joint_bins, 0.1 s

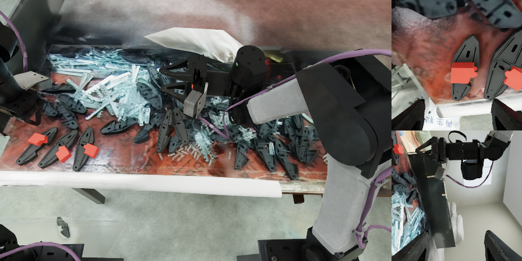R joints 23 118 55 70 -63 -78, 360 11 212, 5 100 5, 10 -6 99, 49. L joints 7 107 81 -66 -9 27, 329 376 109, -5 15 -99, -36 -93 -12, 58. Camera 2 -38 607, 50 -4 -87, -2 -100 3

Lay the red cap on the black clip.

128 128 128 128 128 128 145 129 128 128 128 129 128 166
